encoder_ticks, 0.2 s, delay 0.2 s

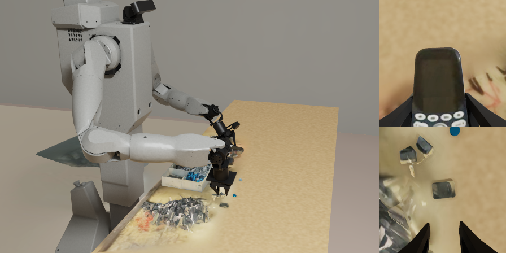R joints -33 -46 41 83 15 -20 80, 601 -275 82, -1 32 -95, 100 -2 -2, 32. L joints -4 41 -23 -113 56 49 -27, 507 223 59, 59 -16 -79, -25 -97 1, 52. Camera 973 -1651 874, -33 88 -34, 94 35 0
1675,1528,2514,2987,2219,1819,2954,32,2002,2519,1790,760,2686,2606,1746,52

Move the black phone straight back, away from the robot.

1675,1528,2514,2987,2219,1819,2954,33,2128,2530,1718,856,2721,2589,1768,45
